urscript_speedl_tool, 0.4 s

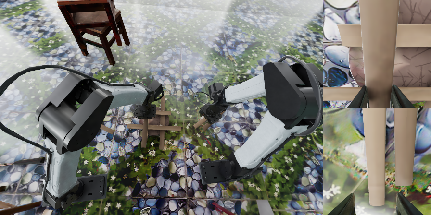R 285 661 238, 0 100 -1, 58 -1 -81, 43. L -49 638 233, -1 100 -1, 100 0 -3, 24. Camera 724, 5 91 41, 100 -5 0

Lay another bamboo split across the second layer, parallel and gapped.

speedl(in_tool([-0.032, 0.007, 0.025, 0.01, -0.02, 0.00]), a=5) # right
rq_move(164) # right
speedl(in_tool([0.000, -0.001, 0.039, 0.00, 0.00, 0.00]), a=5) # left
rq_move(255) # left
